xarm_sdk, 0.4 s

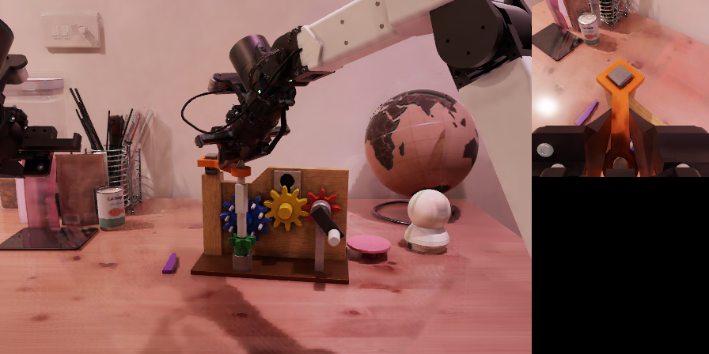R 446 59 184, 57 43 -69, 61 -79 0, 18. L 241 282 215, 82 1 -58, -1 100 0, 29. Camera -338 -16 350, 97 1 -23, 2 -100 0
right.set_servo_cartesian([446.1, 59.2, 184.0, 179.7, -46.0, 37.6])
right.set_gripper_position(173)
left.set_servo_cartesian([240.8, 281.8, 214.9, 179.7, 54.8, -179.8])
left.set_gripper_position(276)

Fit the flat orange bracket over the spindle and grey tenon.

right.set_servo_cartesian([445.2, 58.3, 170.4, 179.5, -45.3, 37.8])
right.set_gripper_position(0)
left.set_servo_cartesian([240.7, 282.0, 215.1, 179.8, 54.9, -179.8])
left.set_gripper_position(285)
